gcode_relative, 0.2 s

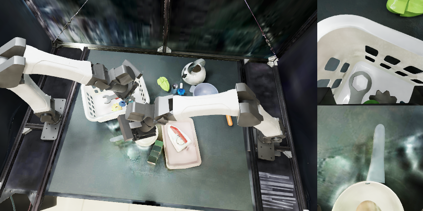R -33 56 57, -14 43 -89, 90 43 7, 39. L 140 163 41, 40 -32 -86, -66 -75 -3, 31. Camera -259 -10 832, 41 2 -91, 9 -100 2

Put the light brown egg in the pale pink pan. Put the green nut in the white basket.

T1 G91 G1 X0.4 Y-0.3 Z0.6 A-0.2 B-0.1 C-0.1 S32.6
T2 G91 G1 X-0.2 Y-0.1 Z1.3 A0.0 B0.0 C0.0 S25.2
